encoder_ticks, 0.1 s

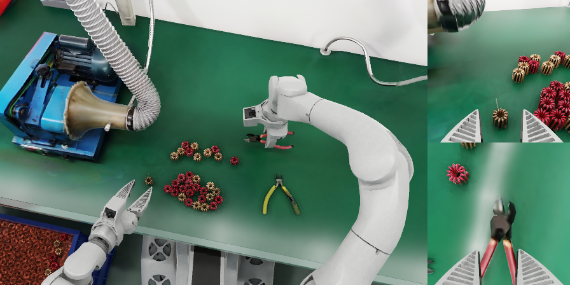R joints 50 -27 -142 -92 54 -32 49, 528 -186 68, 0 0 -100, 100 7 0, 43. L joints 142 36 -30 -160 -42 34 5, 344 210 76, 77 -28 -57, -34 -94 0, 49. Camera 58 -17 1287, 34 1 -94, 3 -100 1
2612,1737,438,997,2666,1686,2609,43,3665,2454,1707,228,1570,2435,2107,49

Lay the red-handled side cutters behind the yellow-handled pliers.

2645,1679,397,945,2639,1708,2597,37,3665,2454,1707,228,1570,2435,2107,50
